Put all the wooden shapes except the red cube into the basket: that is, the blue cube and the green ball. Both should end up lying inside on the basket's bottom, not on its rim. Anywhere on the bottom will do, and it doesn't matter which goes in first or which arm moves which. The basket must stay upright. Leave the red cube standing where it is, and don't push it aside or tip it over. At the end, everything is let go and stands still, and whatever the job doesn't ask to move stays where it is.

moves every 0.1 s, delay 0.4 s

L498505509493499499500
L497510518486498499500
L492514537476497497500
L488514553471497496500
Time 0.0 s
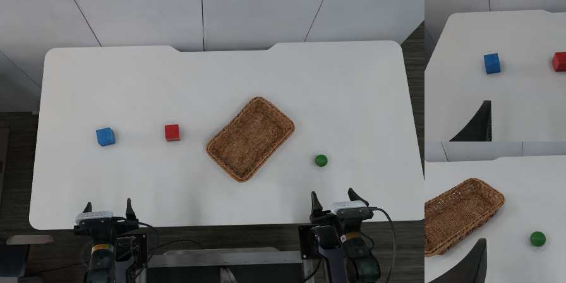C575 R583767281489553584599505510099 L427763275487552585599505512099

L484516567473496494500
L480520574475495494500
L478527575479496495500
L476533574482496495500
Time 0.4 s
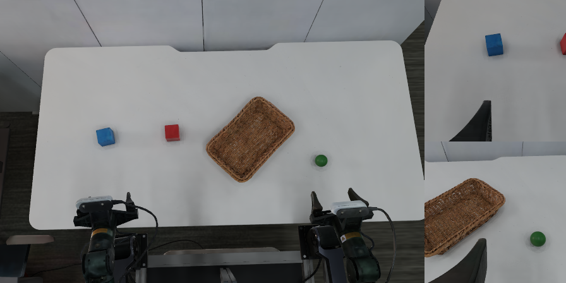C575 R583767281489553584599505510099 L424770283486573567599506514099

L474541569486496495500
L474546566488495495500
L475550559490496496500
L475552554491496497500
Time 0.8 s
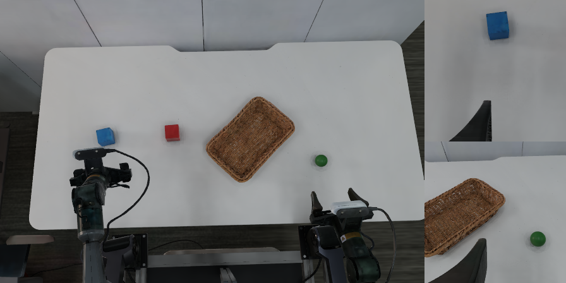C575 R583767281489553584599505510099 L417780306489591540598504518099

L478548544494497497500
L481544536495497498500
L485535528497498498500
L488529523498498499500
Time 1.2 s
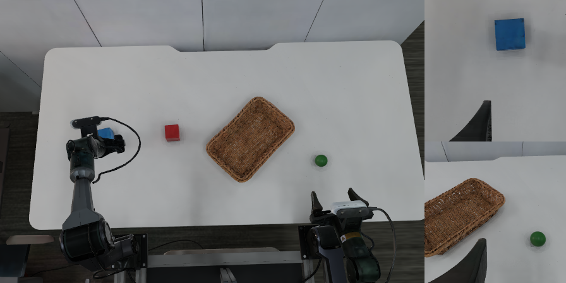C575 R583767281489553584599505510099 L408799325492597524597502522099

L493516515
L496507510
L498500507
L498499506
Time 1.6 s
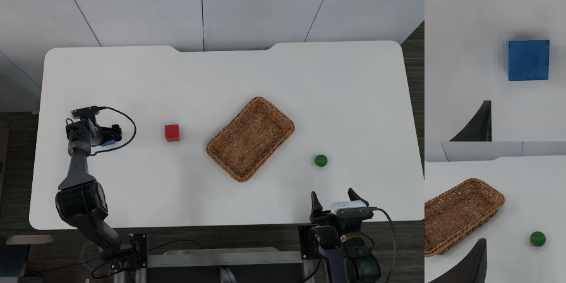C575 R583767281489553584599505510099 L403813333494598517597502525099

L498499506
L498499505
L499499504
L499500503
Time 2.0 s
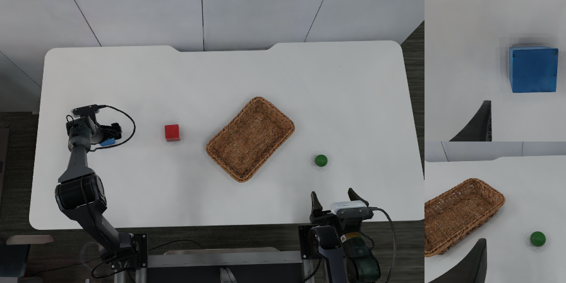C575 R583767281489553584599505510099 L403815334494598516597502525099

hold
hold
hold
hold
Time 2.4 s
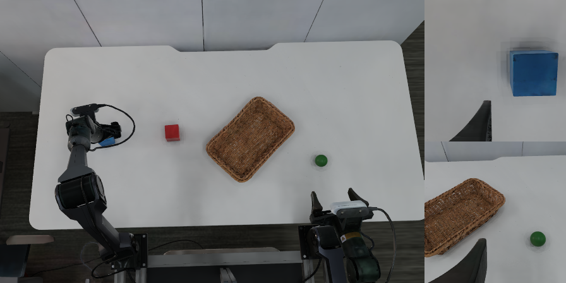C575 R583767281489553584599505510099 L402814335494598517597502525099

L500511502
L499523505500500499500
L499531506
L499534506
L500531505
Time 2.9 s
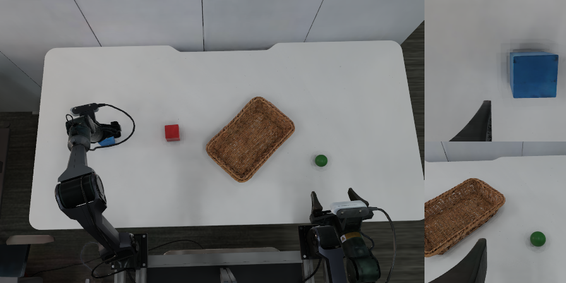C575 R583767281489553584599505510099 L402815336494598518597502525099

L500528504
L500523503
L501519502
L501514502
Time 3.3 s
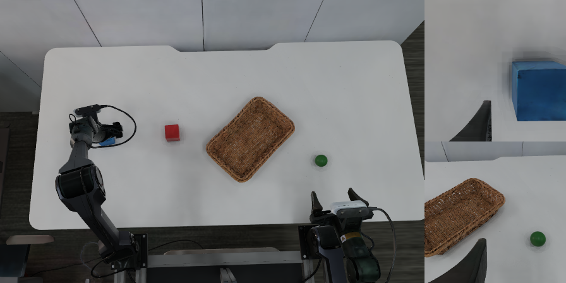C575 R583767281489553584599505510099 L401826338495598518597501526099

L501511502
L501506501500502500464
L501502501501502500464
L501500501501501500479
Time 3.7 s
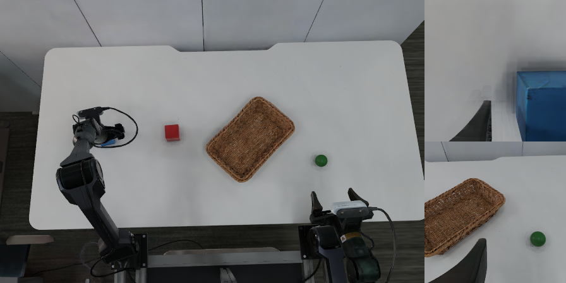C575 R583767281489553584599505510099 L401833339495598518597501526099

hold
hold
L501500498
L501500498
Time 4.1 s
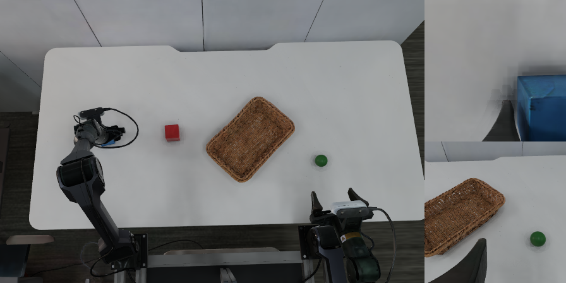C575 R583767281489553584599505510099 L401834340495598518597500525064

L501500498499500500460
L501500499499500500460
L501500499499500500472
L501500498499501500472
L501500498499500500472
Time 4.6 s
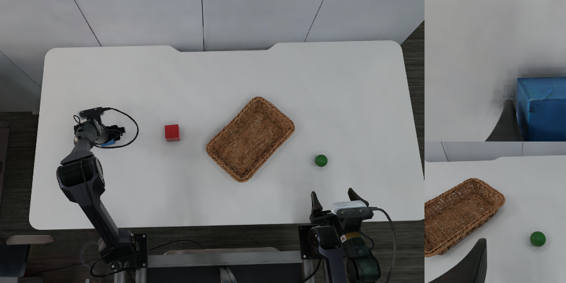C575 R583767281489553584599505510099 L401834340495598519597500525049

hold
hold
hold
hold
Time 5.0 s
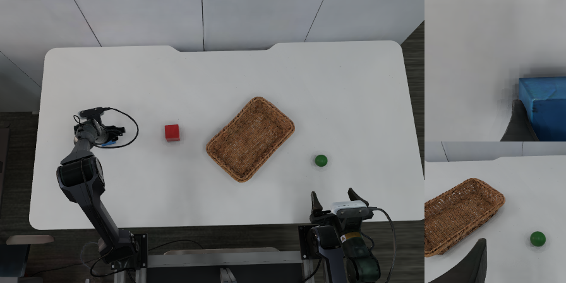C575 R583767281489553584599505510099 L401834340495598519597500525050

L506487498
L512474498
L532462496501505500490
L549457496502509500490
L564461493501516500490
L572467491501520500490
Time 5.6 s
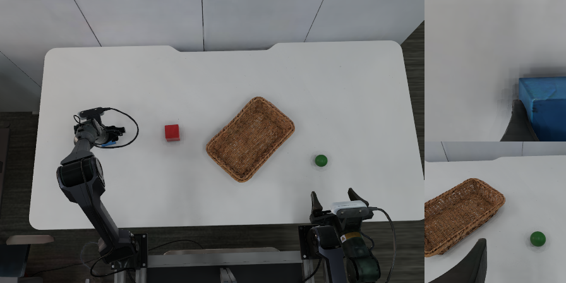C575 R583767281489553584599505510099 L402832339495598517597500526050

L576473490501522500490
L577476490501522500490
L578480490501523500490
L578482489501523500490
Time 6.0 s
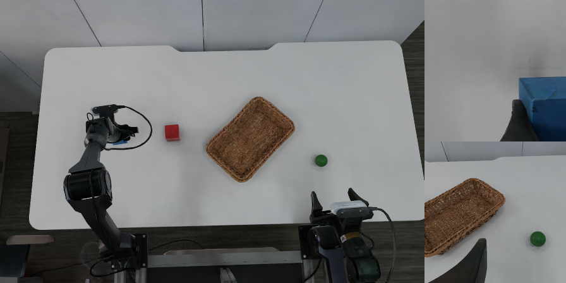C575 R583767281489553584599505510099 L421819337498598518599500511050

L578484490502523500490
L579483493502522500490
L580484494503522499490
L581487494502522499490
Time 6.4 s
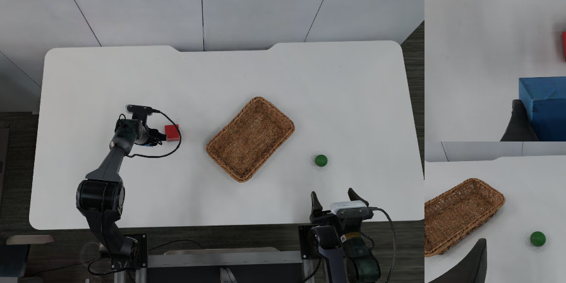C575 R583767281489553584599505510099 L448814333503599516599500484050

L581494492501523500490
L581497491501523500490
L577499491501522500490
L574500491501521500490
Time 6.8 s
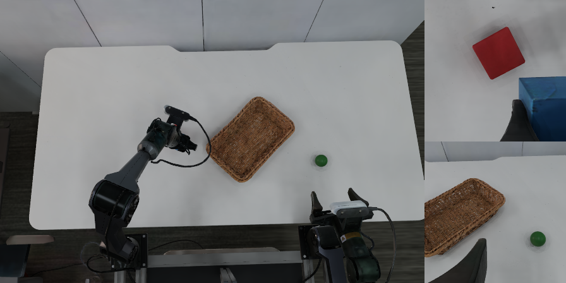C575 R583767281489553584599505510099 L475809330507598517591500458050

L564503492501518500490
L557505493501515500490
L542509496501509500490
L532511497501505499490
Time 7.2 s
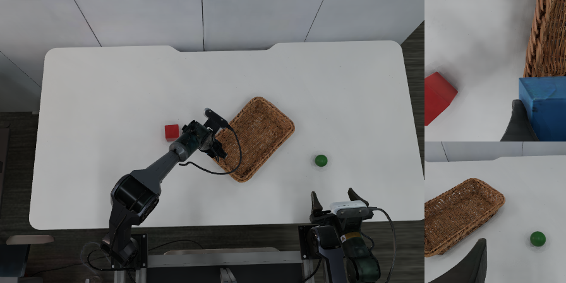C575 R583767281489553584599505510099 L501809326511598514578500438050

L518507500
L510502502
L507498504
L507497504
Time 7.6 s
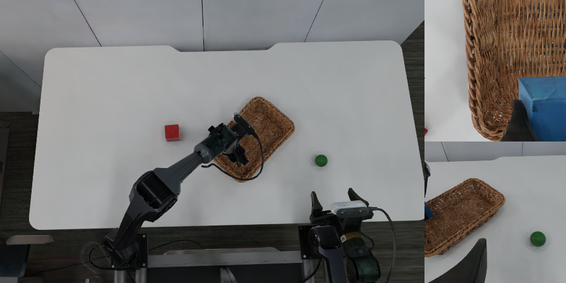C575 R583767281489553584599505510099 L516813324512598513569501428050

L506497503
L505498502
L504499502
L503499502
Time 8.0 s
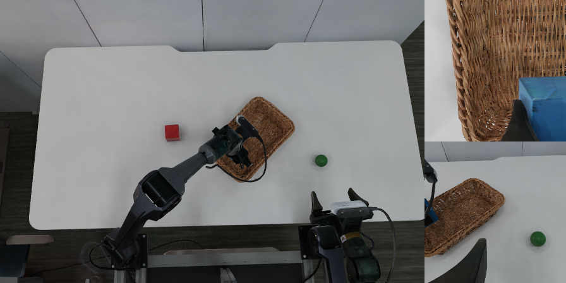C575 R583767281489553584599505510099 L517814324512599512569501428050

L502499501
hold
hold
hold
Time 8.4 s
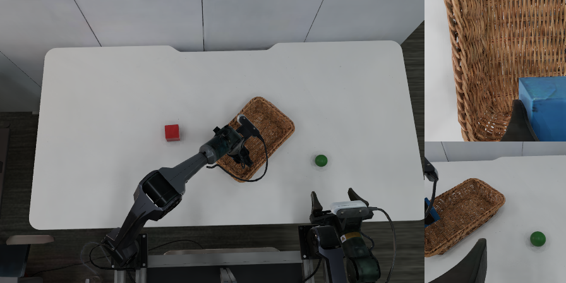C575 R583767281489553584599505510099 L518814324513598513569501428050

hold
L500512501
L501523501
L500530500499500501490
L498534498
L497529498
